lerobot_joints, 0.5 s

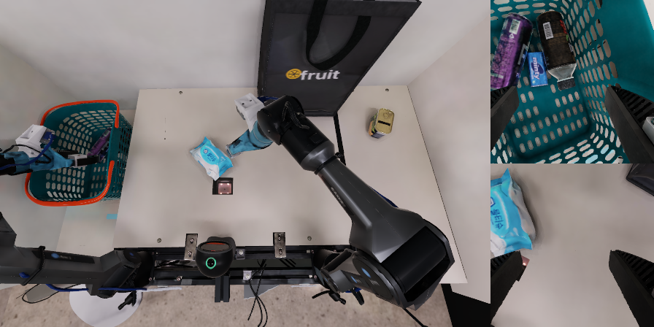R joints 32 100 -87 0 65 5, 340 -65 287, 23 16 -96, 48 -87 -3, 93. L joints 49 115 -82 -36 64 80, 343 509 183, 42 -32 -85, -26 -94 22, 92. Camera 112 -43 812, 30 0 -95, -1 -100 0
{"right_j1.pos": 31.6, "right_j2.pos": 99.6, "right_j3.pos": -86.8, "right_j4.pos": 0.5, "right_j5.pos": 65.5, "right_j6.pos": 4.8, "right_grip.pos": 100, "left_j1.pos": 49.3, "left_j2.pos": 115.0, "left_j3.pos": -81.7, "left_j4.pos": -35.9, "left_j5.pos": 64.4, "left_j6.pos": 79.9, "left_grip.pos": 99}

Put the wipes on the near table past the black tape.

{"right_j1.pos": 42.5, "right_j2.pos": 108.2, "right_j3.pos": -95.9, "right_j4.pos": -1.3, "right_j5.pos": 65.9, "right_j6.pos": 7.5, "right_grip.pos": 100, "left_j1.pos": 51.5, "left_j2.pos": 126.3, "left_j3.pos": -80.3, "left_j4.pos": -45.1, "left_j5.pos": 59.9, "left_j6.pos": 81.6, "left_grip.pos": 100}
